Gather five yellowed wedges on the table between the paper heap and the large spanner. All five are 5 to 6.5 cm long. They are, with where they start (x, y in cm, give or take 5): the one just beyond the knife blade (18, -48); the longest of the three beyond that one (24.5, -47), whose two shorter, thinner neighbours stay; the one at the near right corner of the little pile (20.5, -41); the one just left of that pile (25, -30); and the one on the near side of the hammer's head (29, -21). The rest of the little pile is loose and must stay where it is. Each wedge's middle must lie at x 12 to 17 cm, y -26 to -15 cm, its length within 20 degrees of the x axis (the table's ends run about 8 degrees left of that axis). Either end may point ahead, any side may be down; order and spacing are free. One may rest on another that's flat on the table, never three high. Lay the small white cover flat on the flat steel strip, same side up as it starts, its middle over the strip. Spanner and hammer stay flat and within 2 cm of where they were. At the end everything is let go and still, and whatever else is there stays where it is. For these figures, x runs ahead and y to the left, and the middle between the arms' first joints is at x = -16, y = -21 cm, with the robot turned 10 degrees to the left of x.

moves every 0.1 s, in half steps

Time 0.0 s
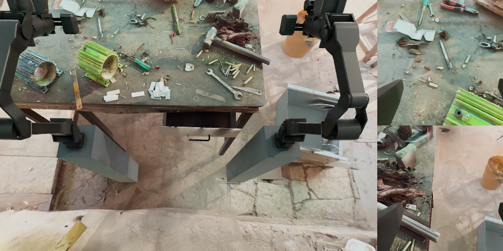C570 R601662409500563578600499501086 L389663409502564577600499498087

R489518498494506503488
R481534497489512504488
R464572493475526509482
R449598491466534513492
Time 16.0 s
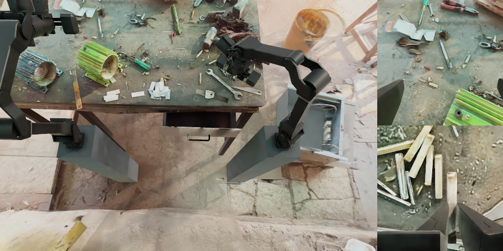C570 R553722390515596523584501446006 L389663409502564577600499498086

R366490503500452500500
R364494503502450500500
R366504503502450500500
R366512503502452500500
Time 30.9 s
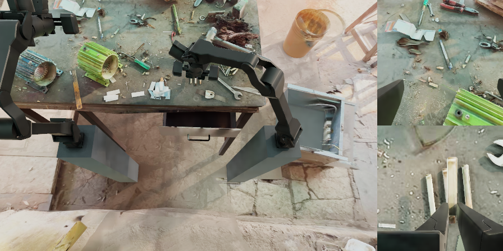C570 R508723388502596528599501488006 L389663409502564577600499498086

R425528492500476500500
R460530495500488500500
R481528497500494500500
R494522499
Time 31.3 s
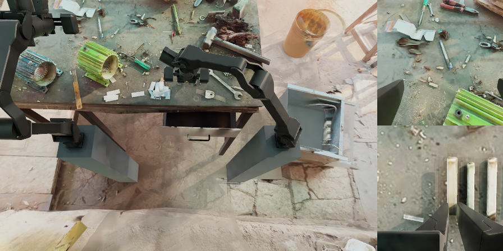C570 R501729387500596527600501497006 L389663409502564577600499498086

R498516500
R500508500
hold
hold
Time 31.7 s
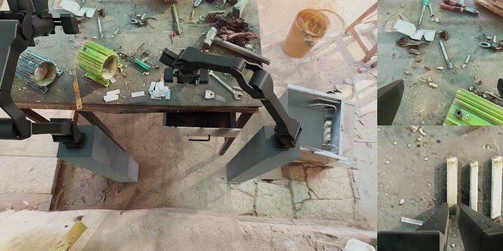C570 R501730387500596527600501497006 L389663409502564577600499498086

hold
R500498500500500500514
R500498500500500500512
R500498500500500500507
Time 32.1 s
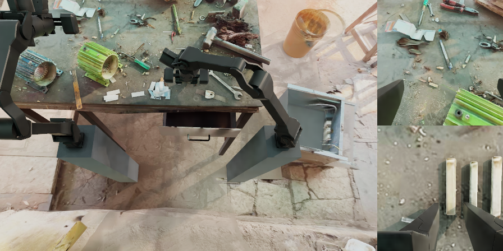C570 R501730387500596527600501497019 L389663409502564577600499498086

hold
hold
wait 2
R500484500
R500468502
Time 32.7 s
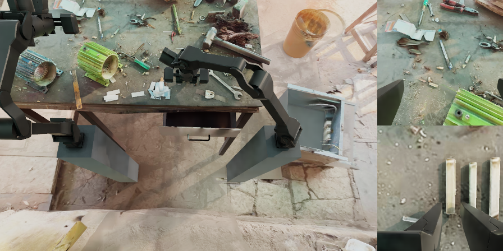C570 R501728387500596527600501497017 L389663409502564577600499498086

R512450532504506499505
R524442561508510499505
R536454593512516500507
R543476610514518499505
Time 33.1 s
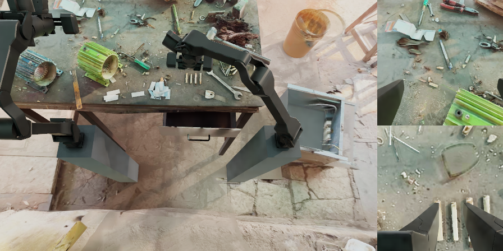C570 R505719401503594533599501489023 L389663409502564577600499498086

R543496608514518497505
R541504600514518497500
R525512567508512499500
R515520538504506499500
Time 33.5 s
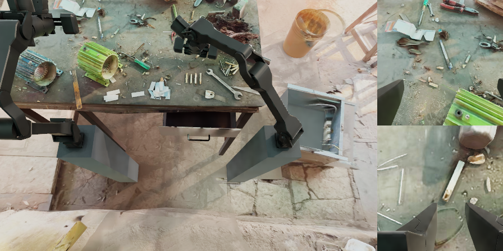C570 R513720418508592539598501479025 L389663409502564577600499498086

R505514513
R501508504
hold
hold
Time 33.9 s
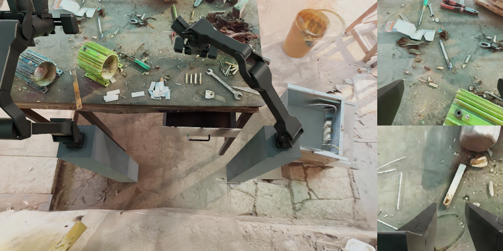C570 R513722419508591540598501479025 L389663409502564577600499498086

hold
hold
R504514509504506499500
R508530521506512499500
R506538519506512499500
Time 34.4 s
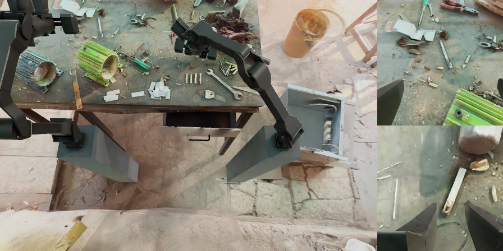C570 R513725421510590542597501475025 L389663409502564577600499498086

R505538513504510499500
R503528506
R500520502
R500510500500500500495
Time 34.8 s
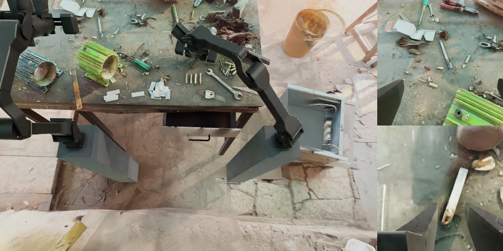C570 R514731423512590543596501471024 L389663409502564577600499498086

R500502500500500500495
R500502500500500500495
R500500500500500500495
R500500500500500500495
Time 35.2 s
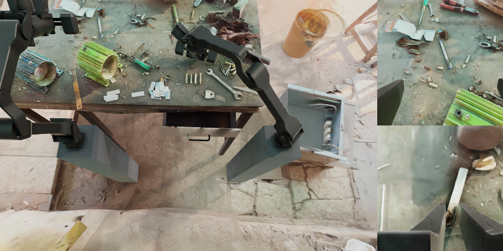C570 R514731423512590543596501471010 L389663409502564577600499498086

R500500500500500500496
hold
hold
hold
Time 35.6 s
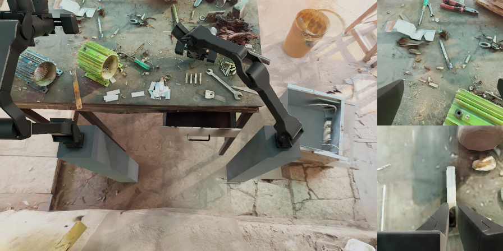C570 R514731423512590543596501471006 L389663409502564577600499498086

hold
R497482496500498500495
R495464493500498500495
R473456454500490500495
R452460417500482500508
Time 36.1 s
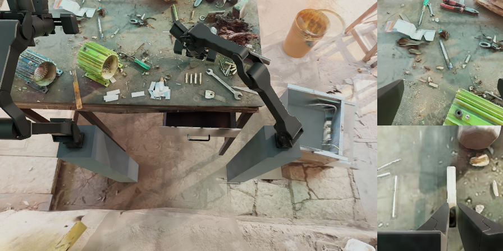C570 R511724417510590543597500476005 L389663409502564577600499498086

R434480388498474500500
R431498381498474500500
R442516397500478500500
R451526414500480500500
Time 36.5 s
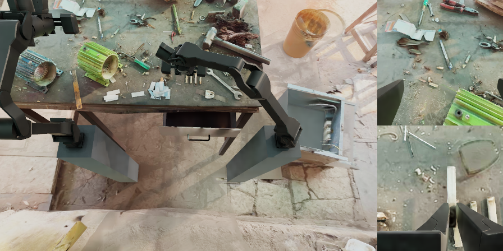C570 R498724395503590544600500493005 L389663409502564577600499498086

R472532450500488500500
R487530476
R497522494
R498516498
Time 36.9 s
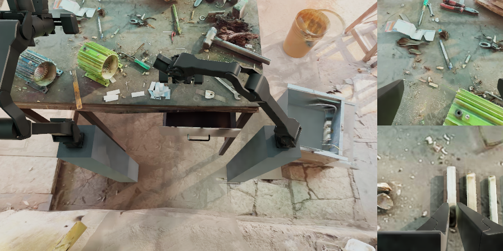C570 R496730390501590544600500496005 L389663409502564577600499498086

R500508502
hold
hold
hold
R500500500500500500514
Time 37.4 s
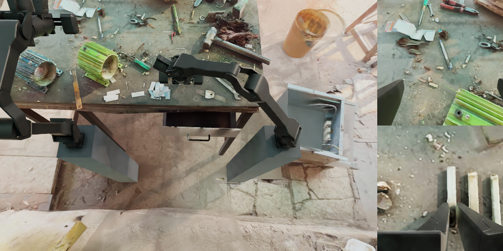C570 R495730390501590544600500496008 L389663409502564577600499498086

R500498500500500500513
R500498500500500500507
hold
hold
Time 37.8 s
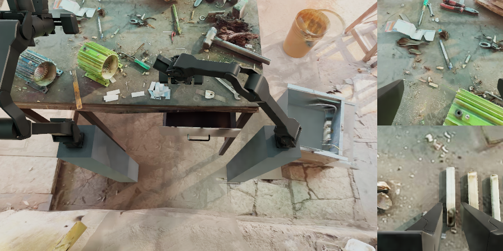C570 R495730390501590544600500496016 L389663409502564577600499498086

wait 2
R500478500
R502458498
R519424482494498501525
R538402466490498500525
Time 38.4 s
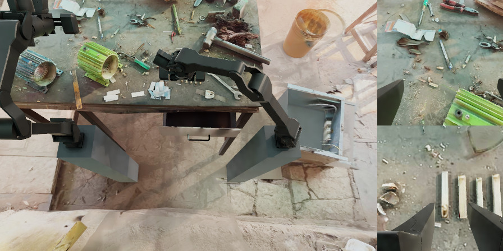C570 R498719388501591542600501497036 L389663409502564577600499498086

R554400449484496499540
R562408441482496499526
R552436450486498501533
R538460466490498500515
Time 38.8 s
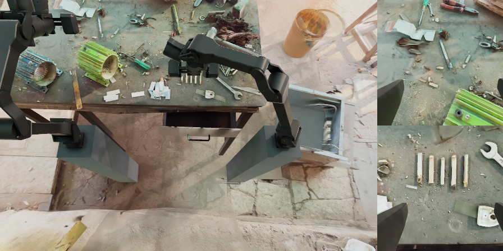C570 R508702379500595533600501498083 L389663409502564577600499498086

R519484484496500499509
R505496493
hold
hold
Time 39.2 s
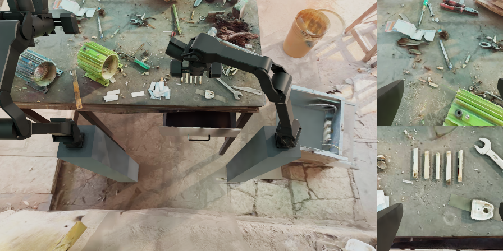C570 R509701377500595531600500499086 L389663409502564577600499498086

hold
hold
hold
hold
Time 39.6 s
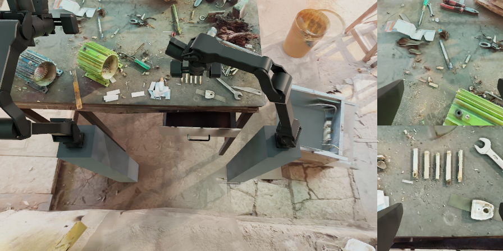C570 R509701377500595531600500498086 L389663409502564577600499498086

hold
hold
hold
hold
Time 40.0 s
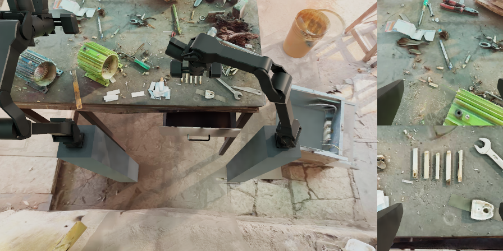C570 R509701377500595531600500498086 L389663409502564577600499498086

hold
hold
hold
hold
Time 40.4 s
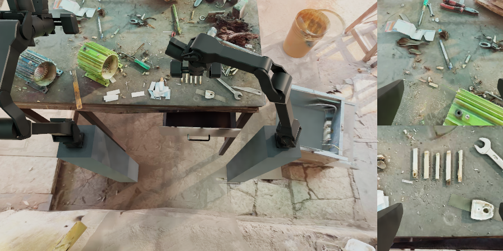C570 R509701377500595531600500498086 L389663409502564577600499498086

done
